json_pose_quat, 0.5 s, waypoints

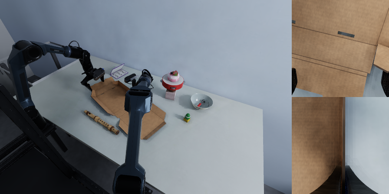R 472 26 22, 15 55 -82, 96 -26 0, 2. L 385 256 63, 13 -9 -99, -99 7 -13, 99. Camera -109 -429 657, 63 39 -67, 52 -85 0
{"right": {"position": [0.472, 0.026, 0.022], "rotation": [0.179, -0.759, -0.580, -0.237], "gripper": 0.002}, "left": {"position": [0.385, 0.256, 0.063], "rotation": [0.015, -0.679, 0.730, -0.076], "gripper": 0.099}}

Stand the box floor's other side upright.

{"right": {"position": [0.472, 0.027, 0.022], "gripper": 0.000}, "left": {"position": [0.359, 0.307, 0.066], "rotation": [-0.078, -0.781, 0.604, -0.136], "gripper": 0.100}}
